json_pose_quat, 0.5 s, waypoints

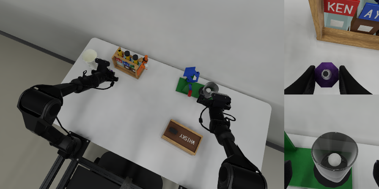R 508 -232 108, 84 16 -52, 18 -98 0, 99. L 414 317 75, 64 4 -77, 9 -100 2, 26. Camera 109 -19 869, 31 14 -94, 42 -91 0
{"right": {"position": [0.508, -0.232, 0.108], "rotation": [0.045, -0.867, -0.080, -0.490], "gripper": 0.099}, "left": {"position": [0.414, 0.317, 0.075], "rotation": [0.005, -0.938, -0.044, -0.342], "gripper": 0.026}}

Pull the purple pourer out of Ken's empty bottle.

{"right": {"position": [0.508, -0.232, 0.107], "rotation": [0.051, -0.867, -0.081, -0.488], "gripper": 0.100}, "left": {"position": [0.423, 0.322, 0.039], "rotation": [0.012, -0.939, -0.046, -0.340], "gripper": 0.000}}
